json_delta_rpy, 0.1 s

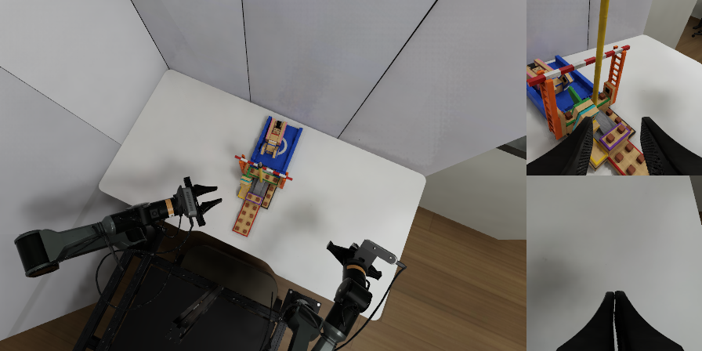R 254 -352 241, 55 -6 -83, -12 -99 -1, 0. L 223 105 231, 66 -67 -34, -67 -73 14, 37. Camera 153 -96 1151, 20 10 -97, 42 -91 0

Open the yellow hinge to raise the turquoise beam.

{"left": {"position": {"x": 1.1, "y": 14.3, "z": 2.7}, "rotation": {"roll": 1.6, "pitch": -1.7, "yaw": 2.0}, "grip": 0.40}}
